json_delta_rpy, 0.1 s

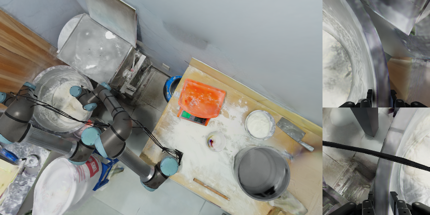R 243 471 -95, 4 -3 -100, -44 90 -4, 31. L 5 953 -114, -4 2 -100, -44 90 4, 32. Camera 232 -125 1458, 8 3 -100, 35 -94 0

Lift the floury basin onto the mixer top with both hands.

{"right": {"position": {"x": -0.6, "y": 0.3, "z": 5.3}, "rotation": {"roll": -0.5, "pitch": -0.7, "yaw": 0.0}, "grip": 0.00}, "left": {"position": {"x": 0.2, "y": -0.4, "z": -1.2}, "rotation": {"roll": -0.3, "pitch": -0.8, "yaw": 0.0}, "grip": 0.00}}
